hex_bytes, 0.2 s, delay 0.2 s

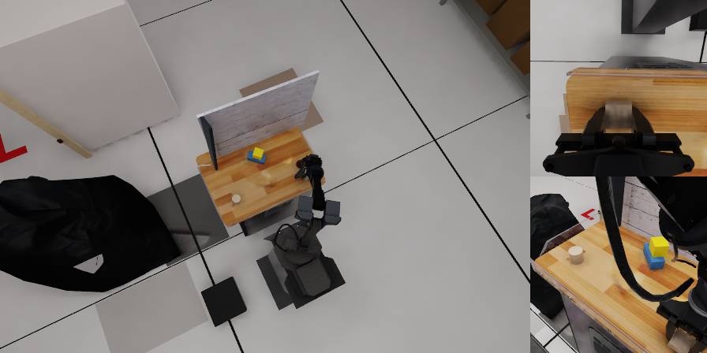R 172 1131 338, 1 100 -1, -90 1 -44, 29. Camera 1151, 2 96 28, 100 -2 0

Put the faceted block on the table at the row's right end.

7F27F67F67FD8077FDFFF
